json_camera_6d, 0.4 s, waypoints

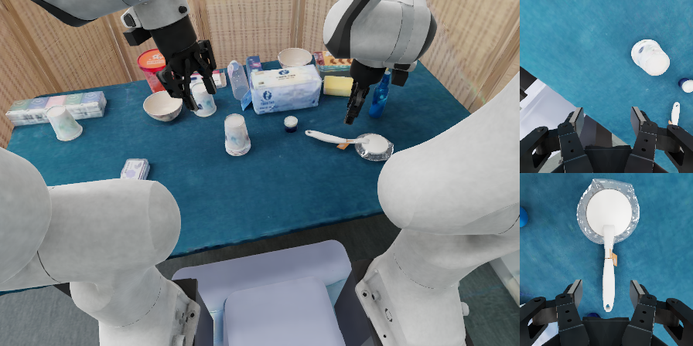R 232 -158 810, -7 61 79, -30 74 -60, 55. L -122 -161 663, 27 71 65, 51 -68 53, 55. Camera 664, -3 -63 -78
{"right": {"position": [0.232, -0.158, 0.810], "rotation": [0.952, 0.279, -0.128, -0.298, 0.744, -0.598], "gripper": 0.055}, "left": {"position": [-0.122, -0.161, 0.663], "rotation": [-0.821, -0.190, 0.538, 0.505, -0.680, 0.531], "gripper": 0.055}}

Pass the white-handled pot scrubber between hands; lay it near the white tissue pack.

{"done": true}
